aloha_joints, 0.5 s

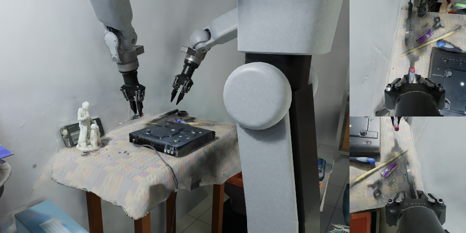R joints -7 39 -56 67 16 -3 -48, 549 -296 67, 22 38 -90, 98 -9 20, 33. L joints -20 -79 103 -68 -80 30 21, 517 -36 70, 6 -28 -96, -98 -19 0, 19. Camera -238 682 352, 60 -75 -27, -78 -63 0
[-0.346, -1.386, 1.800, -1.189, -1.390, 0.519, 0.373, 0.19, -0.127, 0.679, -0.975, 1.169, 0.284, -0.060, -0.834, 0.32]

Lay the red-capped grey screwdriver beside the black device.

[-0.354, -1.404, 1.838, -1.172, -1.327, 0.485, 0.407, 0.07, -0.111, 0.727, -1.002, 1.069, 0.224, 0.034, -0.853, 0.32]
